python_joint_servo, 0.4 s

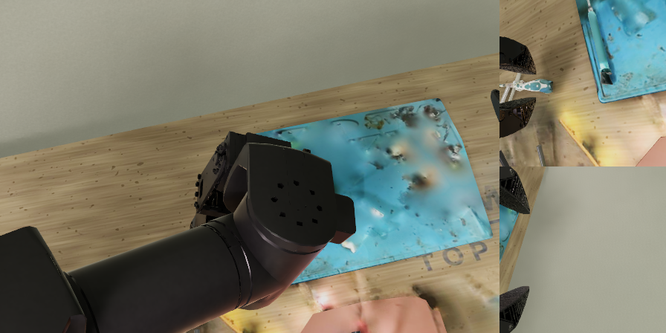R joints -4 -7 -30 -148 10 69 56, 483 -343 260, 94 24 -24, 25 -97 1, 92. L joints -85 6 -108 -81 -15 59 -85, 501 41 26, 14 31 -94, -92 39 0, 31. Camera 162 94 761, 52 -20 -83, -37 -93 0
right.servo_j([-0.074, -0.116, -0.528, -2.583, 0.178, 1.212, 0.971])
right.gripper.move(0.092)
left.servo_j([-1.476, 0.109, -1.883, -1.415, -0.261, 1.022, -1.486])
left.gripper.move(0.031)

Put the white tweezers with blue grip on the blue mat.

left.servo_j([-1.448, 0.100, -1.887, -1.390, -0.264, 1.016, -1.464])
left.gripper.move(0.028)
